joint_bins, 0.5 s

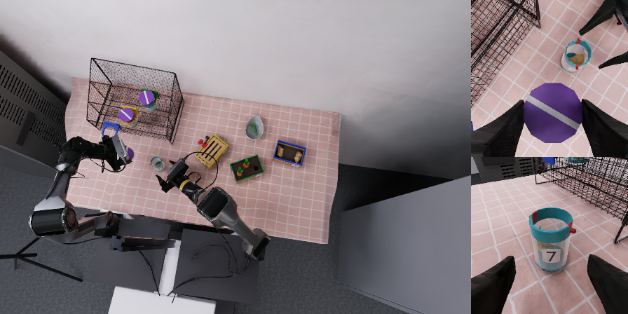R joints 58 122 -45 0 -52 -2, 249 123 48, 46 79 -40, 86 -51 -1, 76. L joints 15 78 -49 -33 61 87, 265 263 154, 24 -36 -90, -84 -54 -1, 59. Camera -6 -209 1212, 29 4 -96, 14 -99 1

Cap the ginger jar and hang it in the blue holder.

128 143 106 128 135 128 195 128 128 128 128 128 128 45
